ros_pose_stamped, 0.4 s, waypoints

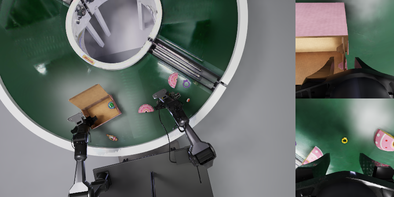R 396 -201 83, 24 6 -97, -27 96 0, 67. L 397 282 89, 46 17 -87, -26 97 5, 36. Camera 380 -85 1189, 4 -2 -100, -26 -97 1
right_pose: {position: {x: 0.3961, y: -0.2008, z: 0.0827}, orientation: {x: -0.135, y: 0.983, z: 0.015, w: 0.123}}
right_gripper: {position: 0.0671}
left_pose: {position: {x: 0.3966, y: 0.2825, z: 0.0895}, orientation: {x: -0.119, y: 0.961, z: 0.056, w: 0.245}}
left_gripper: {position: 0.0362}

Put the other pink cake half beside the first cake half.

right_pose: {position: {x: 0.4512, y: -0.2342, z: 0.0813}, orientation: {x: 0.048, y: 0.988, z: -0.014, w: 0.144}}
right_gripper: {position: 0.0683}
left_pose: {position: {x: 0.3963, y: 0.2824, z: 0.0894}, orientation: {x: -0.118, y: 0.961, z: 0.056, w: 0.245}}
left_gripper: {position: 0.0357}
